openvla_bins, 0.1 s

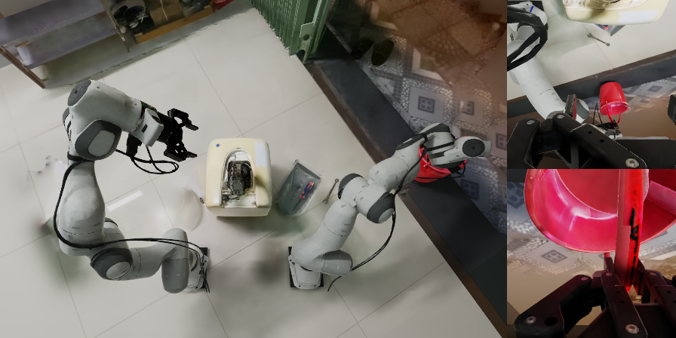R 960 -108 1308, 46 -9 88, -58 -78 23, 20. L -178 -82 859, 59 24 77, -1 -95 31, 87. Camera 1564, 3 -31 -95

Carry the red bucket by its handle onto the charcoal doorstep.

131 130 138 128 128 128 1 128 128 128 128 128 128 254
